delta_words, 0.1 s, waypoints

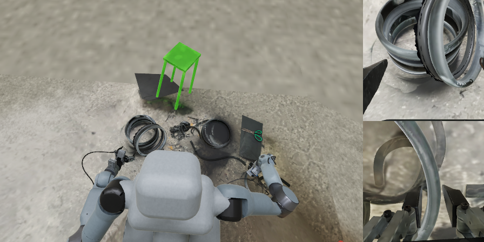R 572 1462 233, 0 100 -1, -65 0 76, 26. L -344 1245 343, 24 59 77, 95 4 -32, 101. Camera 1483, 2 91 41, 100 -2 0

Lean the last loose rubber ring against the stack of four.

R down 1 away 1 tipaway 0 close 26
